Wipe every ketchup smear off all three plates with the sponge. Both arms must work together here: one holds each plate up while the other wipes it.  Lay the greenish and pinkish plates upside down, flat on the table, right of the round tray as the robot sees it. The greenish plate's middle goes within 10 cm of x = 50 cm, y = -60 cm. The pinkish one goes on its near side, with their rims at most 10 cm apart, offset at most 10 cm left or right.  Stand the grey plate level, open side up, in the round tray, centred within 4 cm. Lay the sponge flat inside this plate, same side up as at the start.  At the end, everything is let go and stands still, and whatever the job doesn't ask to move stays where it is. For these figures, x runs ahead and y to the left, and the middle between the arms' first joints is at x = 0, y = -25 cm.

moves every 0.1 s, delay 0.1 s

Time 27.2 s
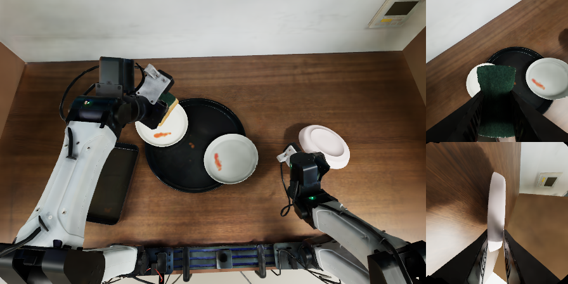C570 R587685304558548566530412537027 L466644329526582552584507446040

R494532496491501510515
R496529499491501509519
R498525500492501508513
R497516500494502505506
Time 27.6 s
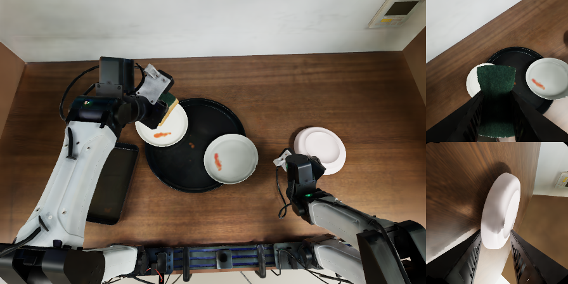C570 R585693302554558562537418544050 L466644329526582552584507446040

R495508499497501503500
R488505491498501502500
R480506482
R480488482
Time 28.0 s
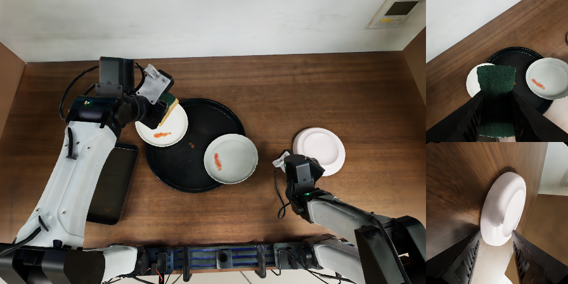C570 R582695299552561560539421547053 L466644329526582552584507446040

R486471484500503501500
R492454494504504502500
R492441507509504502500
R495456511509504501500
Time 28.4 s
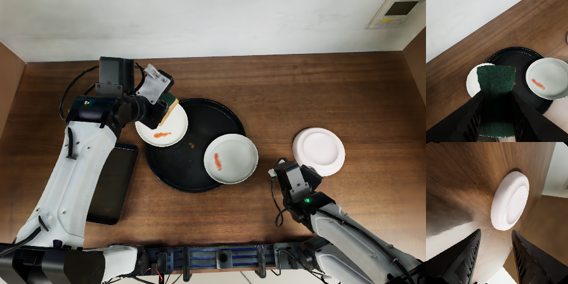C570 R578685292551565556540424552053 L466644329526582552584507446040

R498475510506503500500
R501490506502503498500
R501493504501502497500
R501492505501502498500
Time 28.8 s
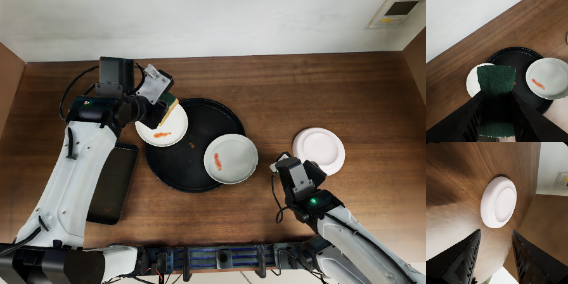C570 R578681294550564559542423548053 L466644329526582552584507446040

R501492505501502497500
R501494504
R501497502
hold
